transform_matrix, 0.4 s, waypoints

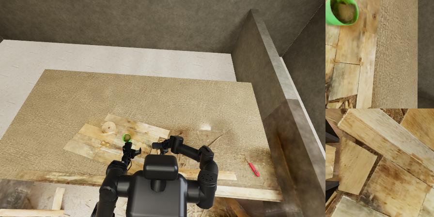R 364 30 15, -12 42 -90, 97 26 0, 60. L 353 229 153, 80 -12 -59, -14 -99 1, 107. Camera -118 -14 1475, 54 2 -84, 7 -100 2
right matrix: -0.229 0.966 -0.118 0.364 0.868 0.258 0.424 0.030 0.440 -0.005 -0.898 0.015; gripper: 0.060
left matrix: 0.582 -0.142 0.801 0.353 -0.077 -0.990 -0.119 0.229 0.810 0.008 -0.587 0.153; gripper: 0.107

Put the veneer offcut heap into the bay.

right matrix: -0.229 0.966 -0.117 0.363 0.869 0.257 0.424 0.030 0.440 -0.004 -0.898 0.022; gripper: 0.073
